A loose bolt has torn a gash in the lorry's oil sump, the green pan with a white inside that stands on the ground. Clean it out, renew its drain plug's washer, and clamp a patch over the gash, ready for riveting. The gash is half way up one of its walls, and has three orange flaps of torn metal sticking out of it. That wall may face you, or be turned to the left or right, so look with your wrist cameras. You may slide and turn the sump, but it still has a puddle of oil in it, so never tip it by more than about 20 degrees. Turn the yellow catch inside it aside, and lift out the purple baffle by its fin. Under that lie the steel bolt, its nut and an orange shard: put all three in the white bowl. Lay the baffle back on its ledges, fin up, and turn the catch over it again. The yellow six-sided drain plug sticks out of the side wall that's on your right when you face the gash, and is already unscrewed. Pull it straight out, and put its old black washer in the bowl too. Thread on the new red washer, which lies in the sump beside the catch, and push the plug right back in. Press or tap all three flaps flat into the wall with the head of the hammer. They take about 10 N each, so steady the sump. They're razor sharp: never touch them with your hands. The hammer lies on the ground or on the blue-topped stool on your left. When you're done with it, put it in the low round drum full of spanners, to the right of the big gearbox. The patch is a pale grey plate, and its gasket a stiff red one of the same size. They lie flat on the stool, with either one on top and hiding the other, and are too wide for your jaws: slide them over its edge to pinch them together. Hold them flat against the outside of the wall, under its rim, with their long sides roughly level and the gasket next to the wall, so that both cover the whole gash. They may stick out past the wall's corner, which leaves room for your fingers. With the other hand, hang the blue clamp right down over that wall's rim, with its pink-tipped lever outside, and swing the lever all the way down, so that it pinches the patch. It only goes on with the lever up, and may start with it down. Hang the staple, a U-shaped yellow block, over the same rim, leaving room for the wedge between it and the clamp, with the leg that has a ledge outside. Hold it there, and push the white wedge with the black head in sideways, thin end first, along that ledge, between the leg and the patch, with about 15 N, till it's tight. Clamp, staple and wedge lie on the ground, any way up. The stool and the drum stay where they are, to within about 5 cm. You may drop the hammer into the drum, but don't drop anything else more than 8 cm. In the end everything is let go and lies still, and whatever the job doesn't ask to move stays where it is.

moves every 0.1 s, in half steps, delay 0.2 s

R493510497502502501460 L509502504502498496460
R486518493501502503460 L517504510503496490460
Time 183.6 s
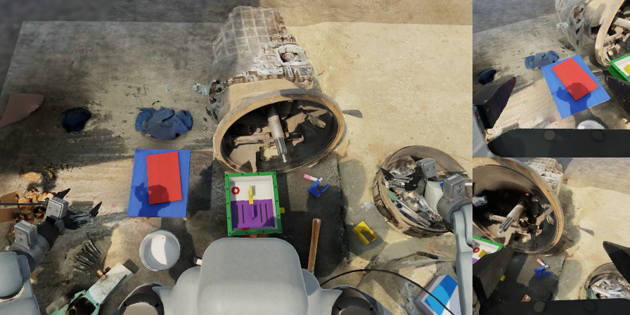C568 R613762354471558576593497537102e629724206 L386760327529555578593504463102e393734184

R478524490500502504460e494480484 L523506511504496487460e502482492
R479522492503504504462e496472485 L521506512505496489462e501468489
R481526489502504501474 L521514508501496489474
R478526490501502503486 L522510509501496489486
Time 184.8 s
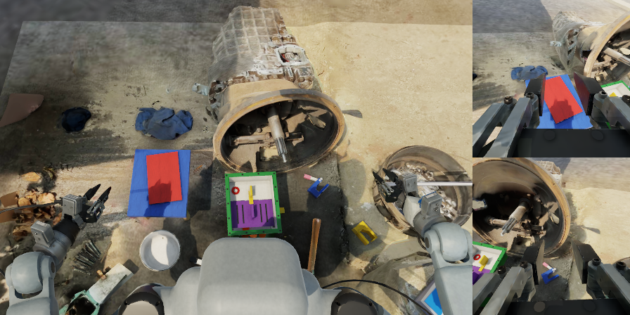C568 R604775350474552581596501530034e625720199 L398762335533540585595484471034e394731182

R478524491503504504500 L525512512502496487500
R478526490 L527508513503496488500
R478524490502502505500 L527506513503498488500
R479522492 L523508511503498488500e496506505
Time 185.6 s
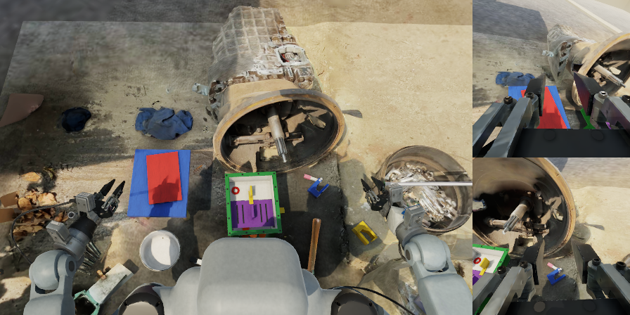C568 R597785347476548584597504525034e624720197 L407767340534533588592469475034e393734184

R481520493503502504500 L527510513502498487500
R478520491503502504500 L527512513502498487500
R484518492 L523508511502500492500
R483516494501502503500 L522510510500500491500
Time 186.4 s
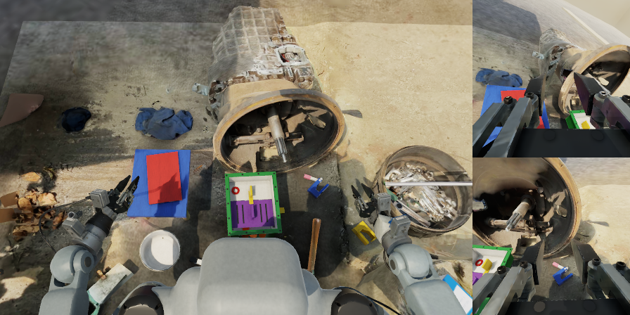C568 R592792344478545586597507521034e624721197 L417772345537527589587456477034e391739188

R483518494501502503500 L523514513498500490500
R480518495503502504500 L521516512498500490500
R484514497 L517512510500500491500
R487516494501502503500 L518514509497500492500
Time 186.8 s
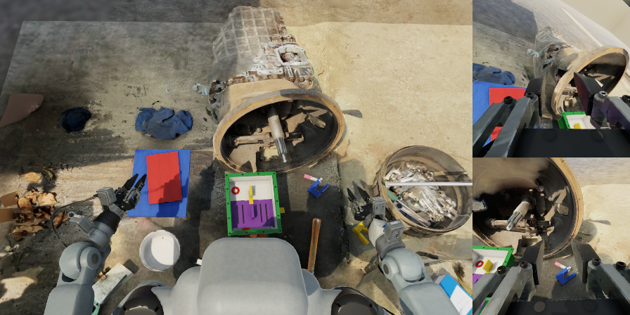C568 R589796343479543588598508519034e624722198 L421774347539526588584450478034e389741191

R489516495 L520516510495502491500
R486518493501502503500 L522518510497504492500
R487518496501504503500 L519520511496502494500
R487520494 L521518512495502493500
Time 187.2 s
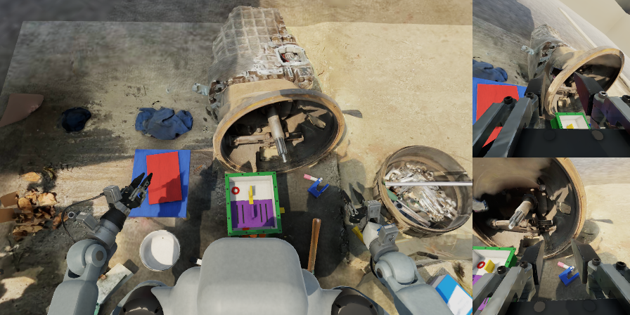C568 R586799342479542588598510518034e624724199 L425777349542525587580445478034e387743194

R486518493503502504500 L522516510495504491500
R486518493 L520518510495504491500
R489520495501502503500 L517518510496502494500
R489518495 L517518510495502496500
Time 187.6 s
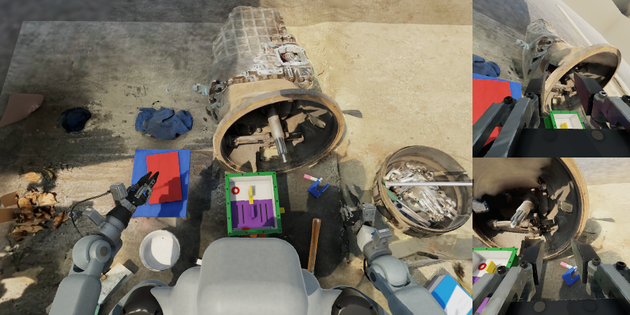C568 R583803340480541589598512516034e625726200 L430781352545526585576439478034e384745199

R487518494502504501500 L520520510494504495500
R487518494 L520520510492506494500
R486520493501502503500 L518520509494506495500
R487520494503504504500 L517522510494504495500
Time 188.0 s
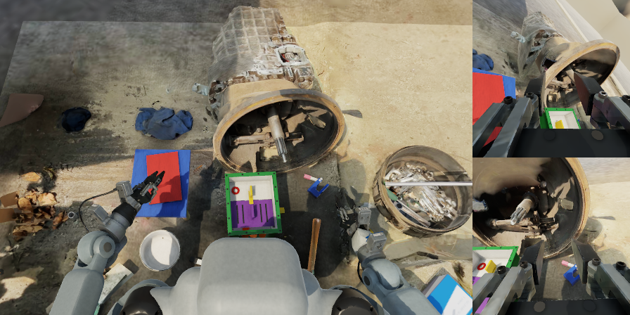C568 R581806339482539590598512514034e624729200 L434785353549527583573435478034e382746203

R487520494 L520522510493504492500
R487520494501502503500 L520520510494506495500
R491514496 L514518507495504496500
R492516494501504503500 L514516507495504496500
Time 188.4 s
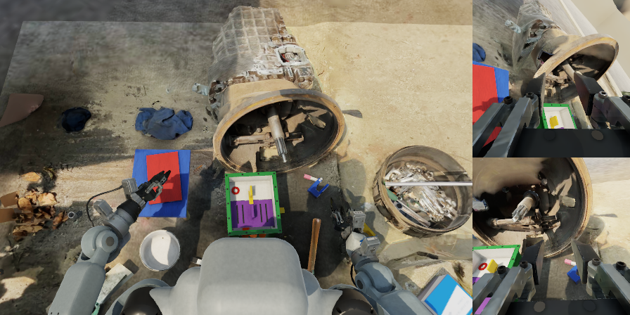C568 R578809338483538591598514513034e624732200 L438789355553529580570432479034e379748208

R489516495 L520518510493504497500
R487520494501502503500 L522516510493504497500
R489518495503504504500 L522516509493504497500
R490520493 L521518508493504497500
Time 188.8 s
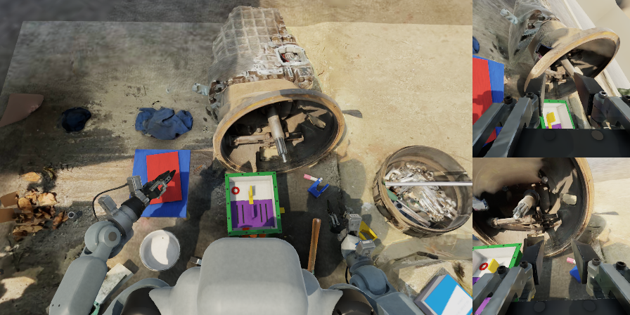C568 R576813337484536592598515511034e622736199 L442792357556531577567428480034e377749213

R487520494501502503500 L522518510493506497500
R487518494501504503500 L522518510493506497500
R489518495 L518516509493504497500
R489518495503502504500 L519514507492502498500
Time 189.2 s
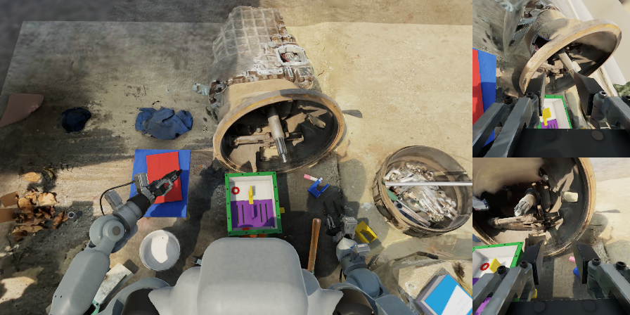C568 R573817336485535592598517509034e619741198 L447796358560533573564425482034e375751218

R489518495 L522514509493502501500
R488522492501504503500 L526510510494504499500
R487518494 L527510509492504498500
R487518494501504503500 L524512509492502498500
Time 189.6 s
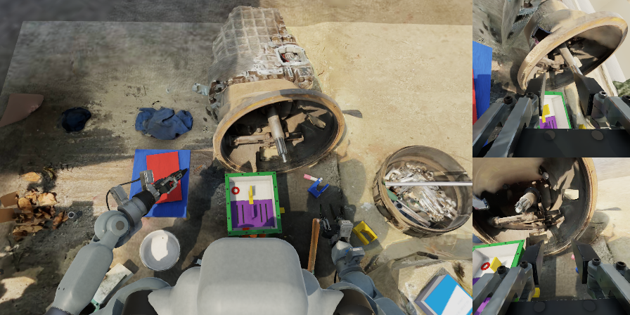C568 R571820335487534593598518508034e616745197 L452799360561537570563424485034e375752224

R489518495 L527512509492504498500e490500535
R487520494501502503500 L524512509492504498500e487496536
R489518495503502504500 L520512510493502501500
R495512497 L522510509493502501500
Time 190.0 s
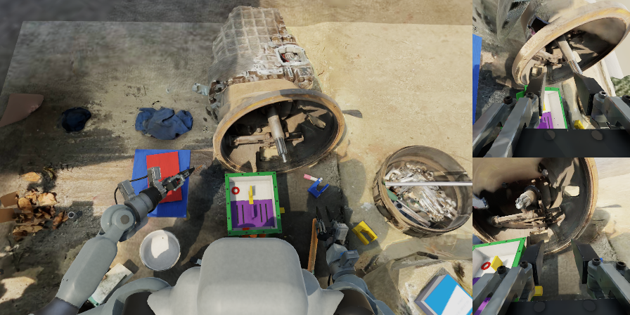C568 R568823334488532594598520506034e613748196 L457801362563541566563423488034e374754229

R498504499 L527508509493502501500
R500500500 L527506509493502501500e495504533
L530506508493502501500e494500535
L527506509493502501500
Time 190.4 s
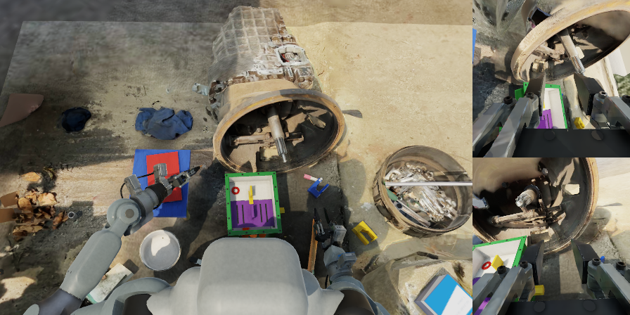C568 R568824333488532594598521506034e612750195 L461803363563544563563423491034e374756234

L530504508493502501500
L529506509493502501500
L527504509494502499500e499502535
L527504509493502501500e495498538
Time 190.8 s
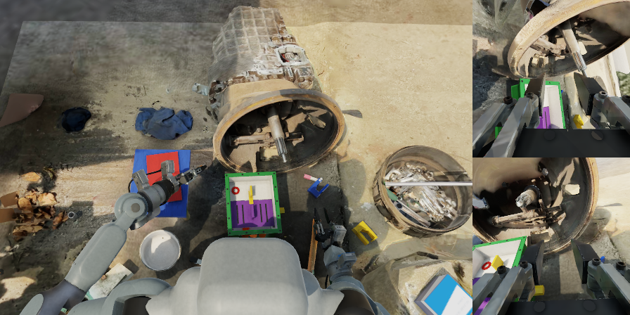C568 R568824333488532594598521506034e612750195 L467805365564549559564423495034e374758241

L525504508493502505500
L530500508494500504500
L532498507494500504500
L534500508492502503500e506508538
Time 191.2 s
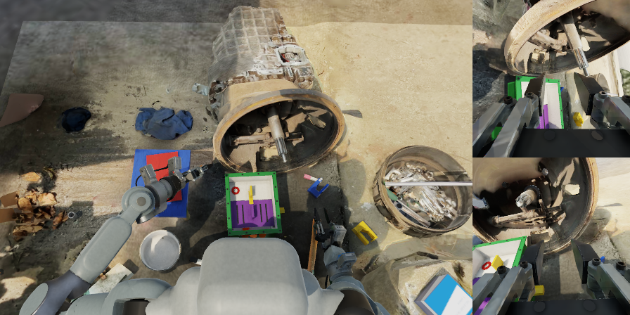C568 R568824333488532594598521506034e612750195 L471806366562554557566425499034e375760247

L533498509492502503500e503504544
L526502510494502504500
L527500509495502502500
L526502506494500504500
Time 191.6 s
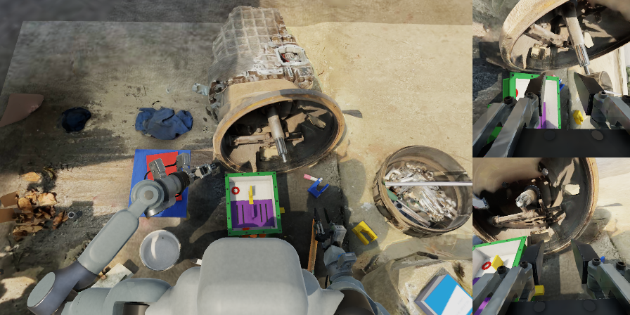C568 R568824333488532594598521506034e612750195 L478806368561559553568427503034e378763255

L528500507493500505500e512508539
L532498507493500505500e510504545
L531498508493500505500
L532500507494502504500
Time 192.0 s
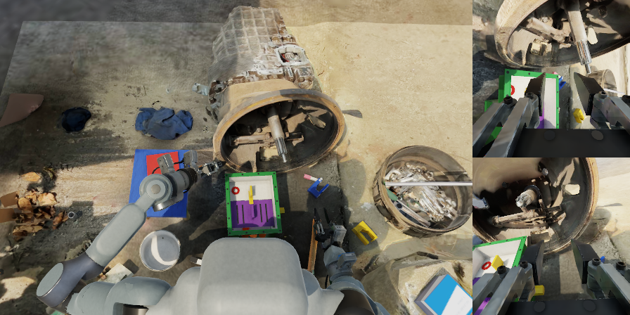C568 R568824333488532594598521506034e612750195 L483807369558564549571430507034e381766262

L531500508494500504500
L530500508493500505500
L528498507494500504500e516502541
L525502508494500504500e514500540
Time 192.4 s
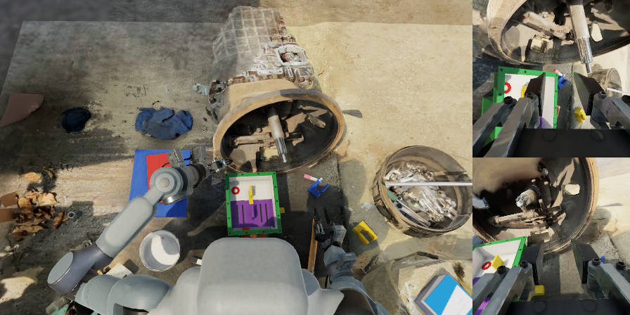C568 R568824333488532594598521506034e612750195 L489807370556568546573433510034e385769269

L524510505494502508500
L530508503494502508500
L531506504494500508500
L531508506494500508500
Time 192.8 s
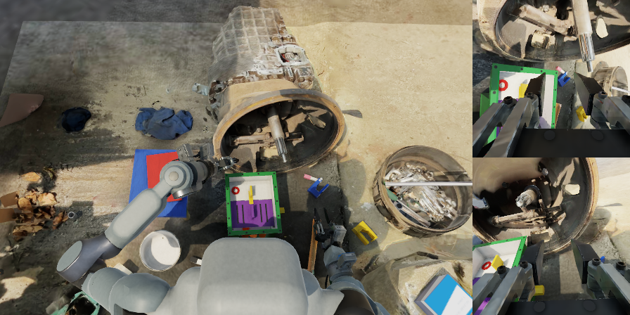C568 R568824333488532594598521506034e612750195 L494809370553573543577437513034e390770277

L530508503494500508500
L527508504494500508500
L521504503
L517510502497500505500
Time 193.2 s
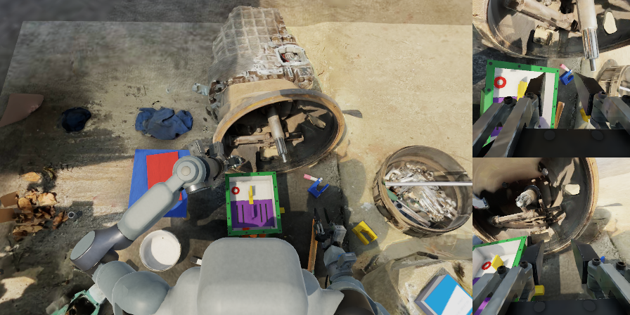C568 R568824333488532594598521506034e612750195 L499810371548578539580443516034e396773283

L517518497497500510500
L525518494497502512500
L521520497497502512500
L522518500497502512500e522494533
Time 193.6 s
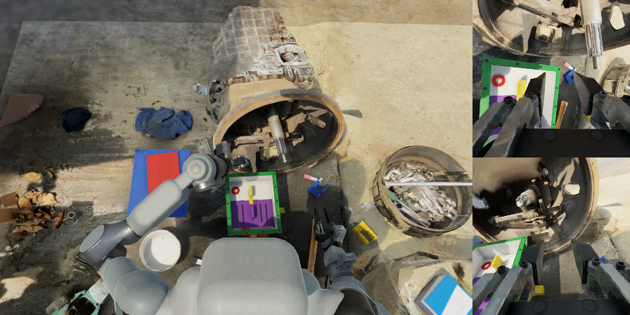C568 R568824333488532594598521506034e612750195 L504814370543582537584449516034e402773289

L521520497497500512500e521490535
L514510498499500506500
L509516495500502509500
L507522495501502512500
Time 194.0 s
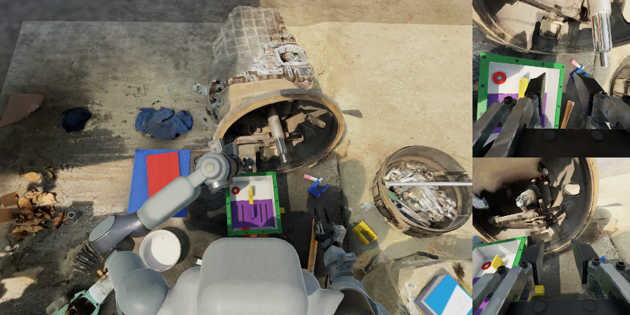C568 R568824333488532594598521506034e612750195 L507817370537586536588455517034e406773294

L516526490501502512500
L511526490500502513500e512488526
L512526488500502513500e510482529
L508522493501502512500
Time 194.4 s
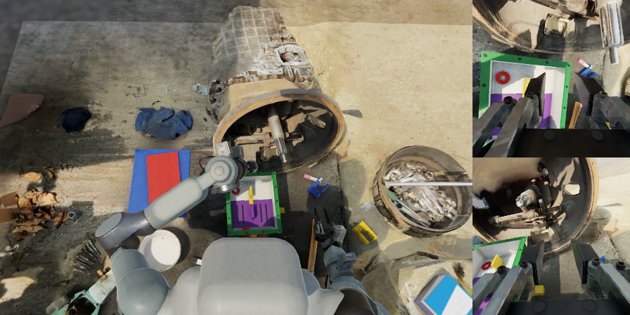C568 R568824333488532594598521506034e612750195 L509822368530589536592463516034e410773297

L508526488501502512500
L503526488503502512500
L504526487503502512500e507490517
L504528487503502512500e506486520
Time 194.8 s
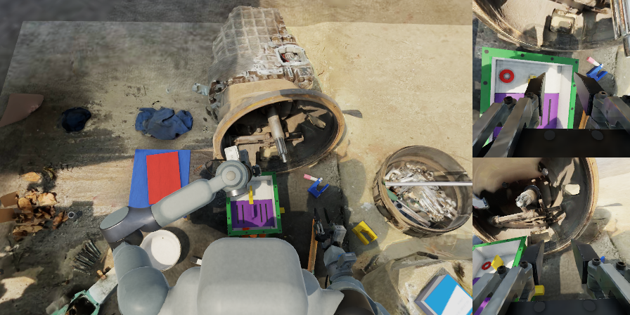C568 R568824333488532594598521506034e612750195 L510827366522590537595471514034e412772301

L503526490503504512500
L502528486503504512500
L502516492503500508500
L503518490502500505500e504488515
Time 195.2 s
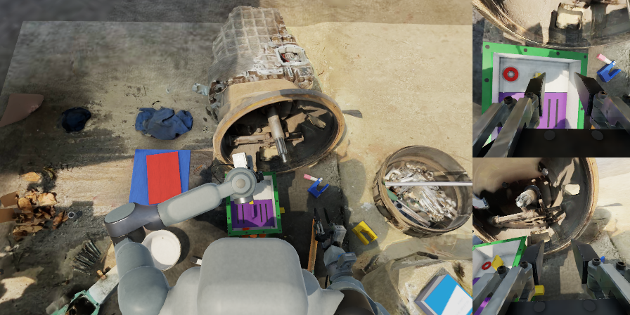C568 R568824333488532594598521506034e612750195 L510832364515591539597479512034e414770303

L499524488503502508500e504484520
L497528488503504512500
L499526488505502513500
L502524487504502511500
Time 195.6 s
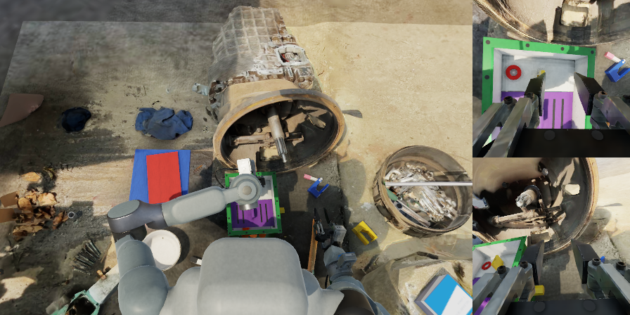C568 R568824333488532594598521506034e612750195 L510836362511591540598484510034e416770305

L501524485502502510500e511492514
L497524488503502508500e509488518
L499516493503504508500
L499516493503502508500
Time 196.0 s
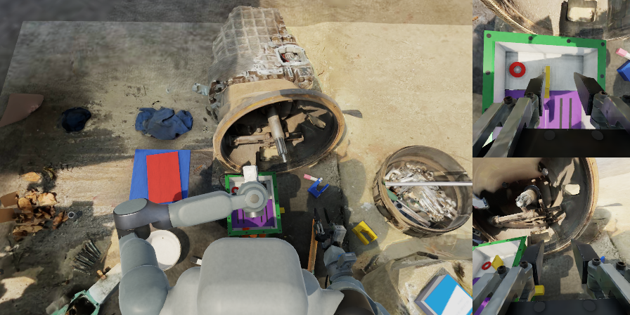C568 R568824333488532594598521506034e612750195 L510841359505590543599491508034e419770307

L503514495504500506500
L502514492502500505500e510488516
L500514491500502504500e508482520
L499508497502502505500
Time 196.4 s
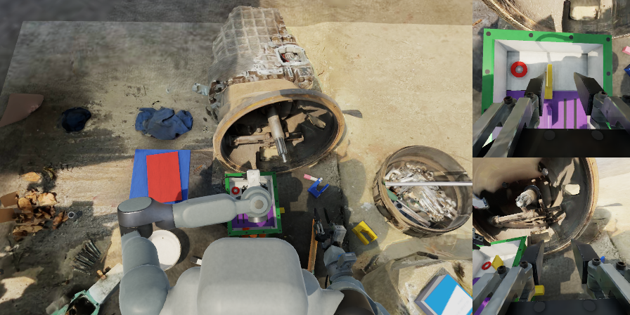C568 R568824333488532594598521506034e612750195 L510844357501590544600494508034e421769308

L499510497
L502510496502502505500
L500510496e509484518
L502510492e509480522
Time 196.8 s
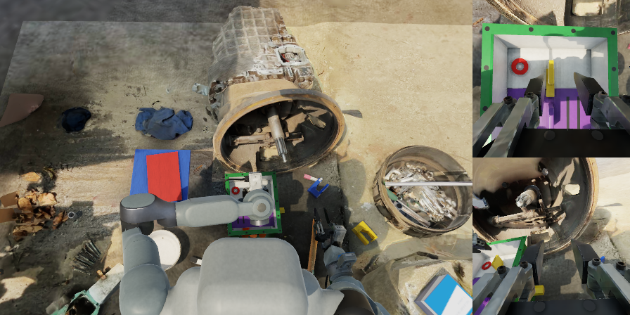C568 R568824333488532594598521506034e612750195 L510845357499589545600498507034e422767311

L497506501503502504500
L499508497502502505500
L502510496
L502510496502500505500e515486516
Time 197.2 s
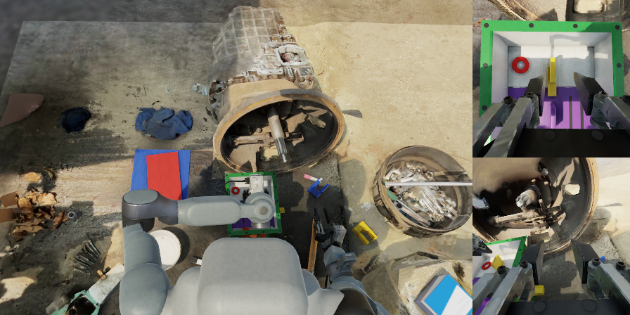C568 R568824333488532594598521506034e612750195 L510847356497589546600500506034e424764314

L498510495e515482519
L501506498503502504500
L498506499
hold
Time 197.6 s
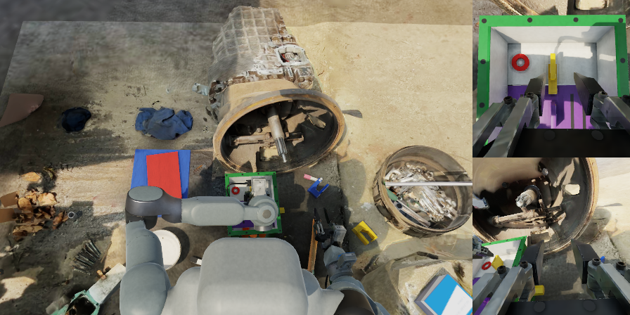C568 R568824333488532594598521506034e612750195 L510849355495588547600503506034e426763315

Le506490510
Le506490510
L501498503
hold
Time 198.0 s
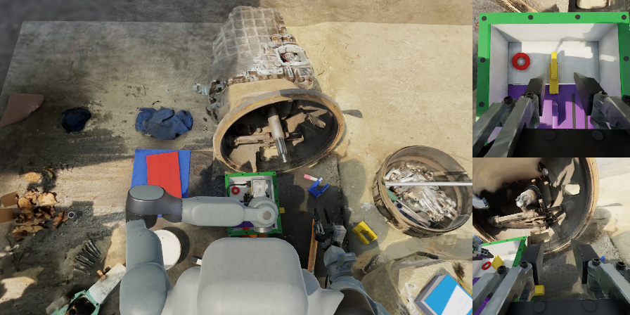C568 R568824333488532594598521506034e612750195 L510849355495588547600503506034e426762316

hold
L498510504
L495520506499500502500
L490524506
L492522503
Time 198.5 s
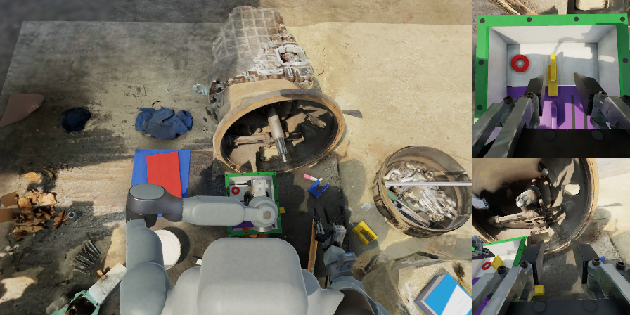C568 R568824333488532594598521506034e612750195 L510850356495588547600503506034e426762316

L493520501e506490510
L493518501499500502500e509486513
L493510505
L497510507
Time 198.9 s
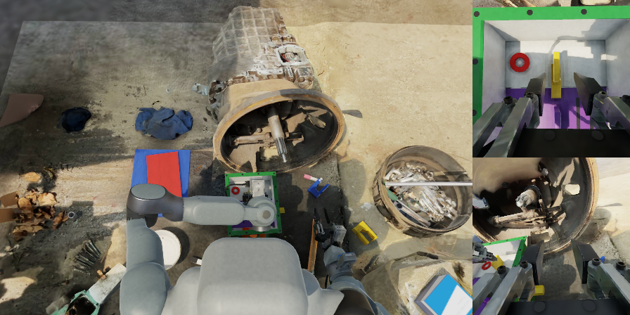C568 R568824333488532594598521506034e612750195 L508855356494588546600504505034e427762317

L497512507
L497512505
L497512501
L499512502e509492509
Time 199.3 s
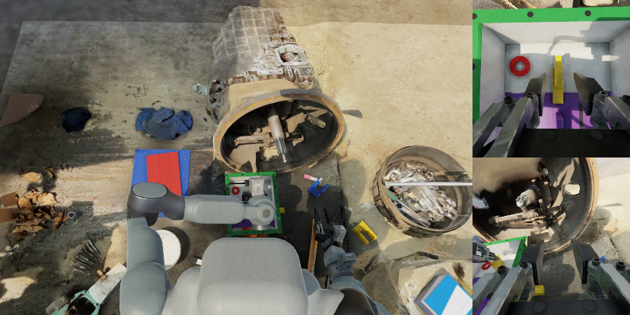C568 R568824333488532594598521506034e612750195 L508856358494588547600504506034e427761317

L499510502e510490511
L497506507
L497508507
L497508505
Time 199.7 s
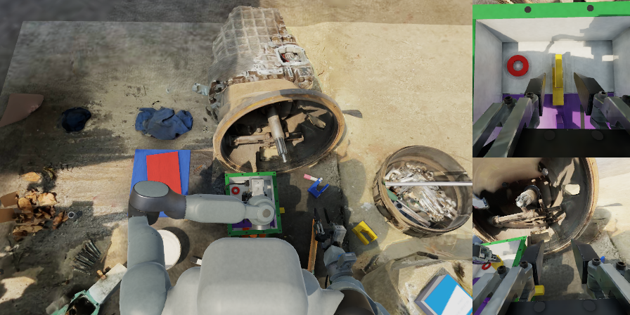C568 R568824333488532594598521506034e612750195 L508859358494588547600504505034e428760318

L498510504
L499510502
L497512501
L497510501
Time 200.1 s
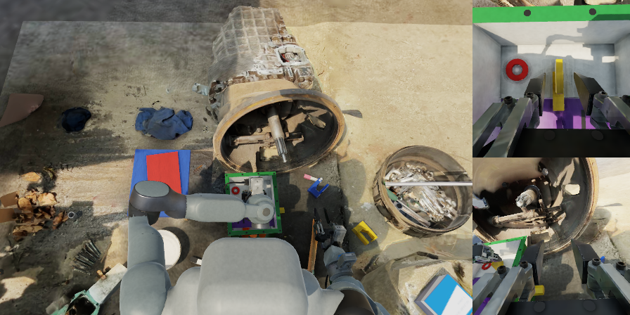C568 R568824333488532594598521506034e612750195 L508860360494588547600504506034e429760318

L497508501
L500506500e508494506
L501504498e508494506
hold
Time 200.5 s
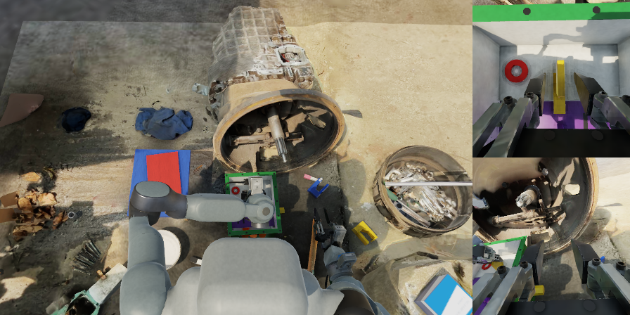C568 R568824333488532594598521506034e612750195 L508862360494588546600504506034e429760318

hold
hold
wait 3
L500500500500500500466
L500500500500500500466
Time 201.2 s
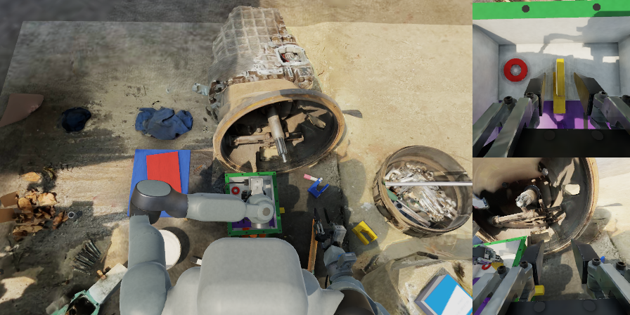C568 R568824333488532594598521506034e612750195 L508862360494588547600504506028e429760319

L500500500500500500478
L500500500500500500493
L500500500500500500493
L500500500500500500493
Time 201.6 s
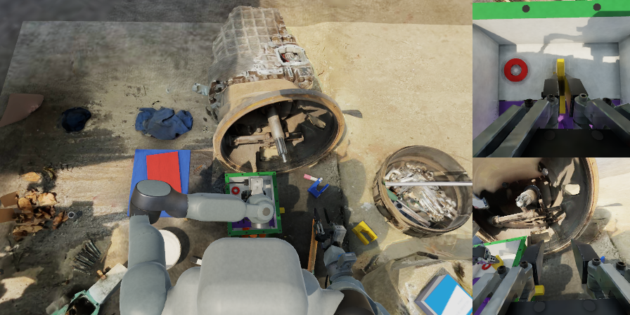C568 R568824333488532594598521506034e612750195 L508862360494588547600504506008e428759319

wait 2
L500500500499514502493
L500500500499528502493
L501500498498534499493
L501500498498536499493
L501498498498536499493
L501498498500534500493e465488494
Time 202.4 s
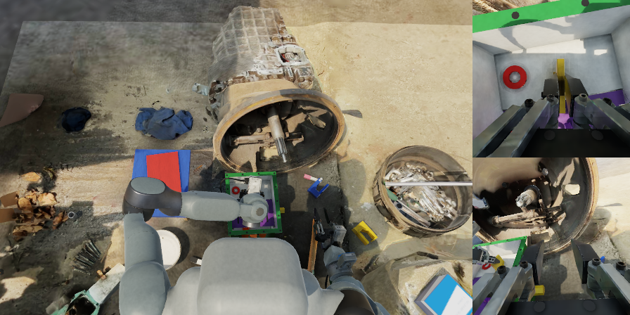C568 R568824333488532594598521506034e612750195 L508862360504589546598504483008e424756320

L501500498500534500493e466490492
L501500498498534499493
L501500498497534501493
L499498497497534501493
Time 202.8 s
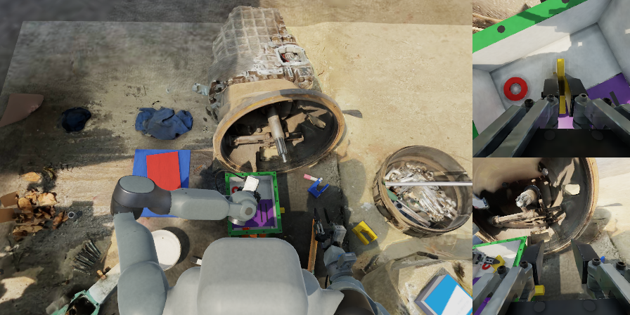C568 R568824333488532594598521506034e612750195 L508862360516589542591504458008e417751320

L499498497497534501493
L499500497500536500493e480480499
L501500498500536500493e482482500
L499500497497532501493
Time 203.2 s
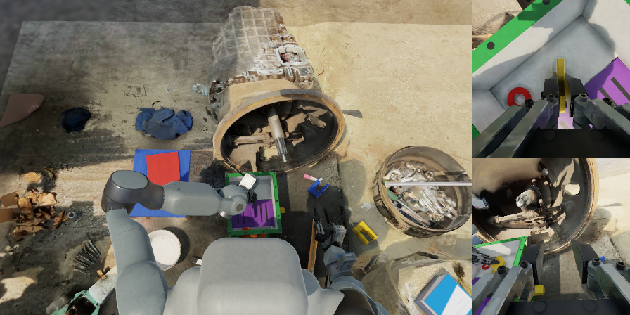C568 R568824333488532594598521506034e612750195 L509862360526590536576503436008e414745321

L498500499497534501493
L498500499497534501493
L498500499500534500493
L499500497500534500493
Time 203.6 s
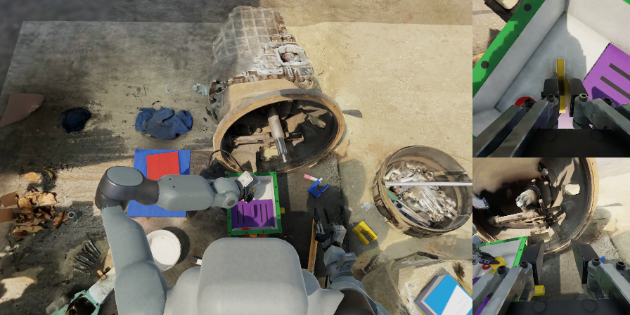C568 R568824333488532594598521506034e612750195 L509862359535590525555502417008e412739323

L499500497499534502493
L501500498497534501493
L500500500497520501493
hold
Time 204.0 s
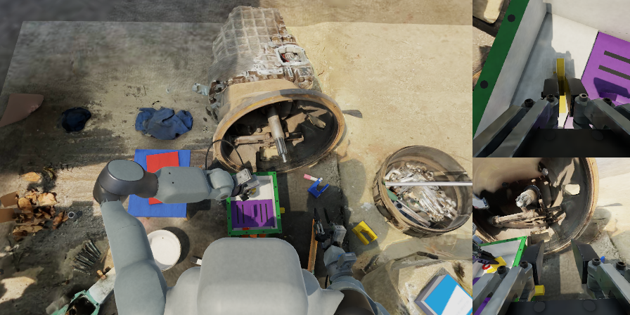C568 R568824333488532594598521506034e612750195 L509862359540590516536501407008e413735325

hold
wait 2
L501500498502500501527
L501500498502500501527
L501500498500500500521
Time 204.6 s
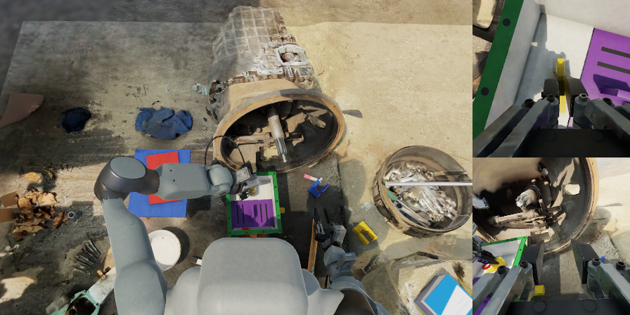C568 R568824333488532594598521506034e612750195 L509862359540591515534501406020e414733326

L500500500500500500506
hold
hold
hold
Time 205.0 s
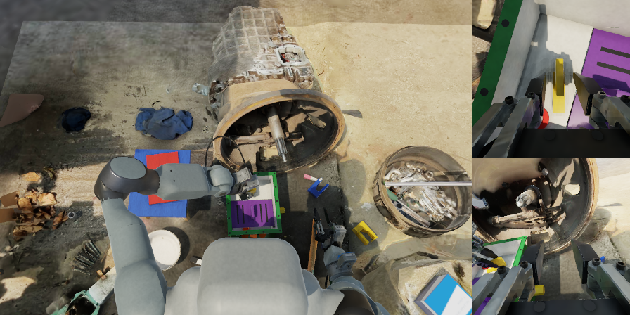C568 R568825333488532594598521505034e611751196 L509861359539591515534501406033e413732326

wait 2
R493504505496502503500 L495488497
R484506510495502506500 L491478496
R477504516497502507500 L490470497501498498500
R477506516497502507500 L490470497
R478506514496500509500 L491472496
R480506515496500509500 L491470496
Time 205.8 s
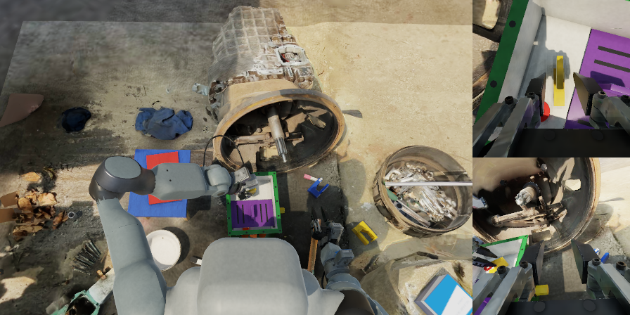C568 R564827336488535593596526503034e610754197 L507856358540590516534502406033e410729325

R480506515496502509500 L491470496501498498500
R479506512496502509500 L491472496
R478508514496502509500 L497476496502494496500e489478499
R475508515496500509500 L504480502503490495500e494484499
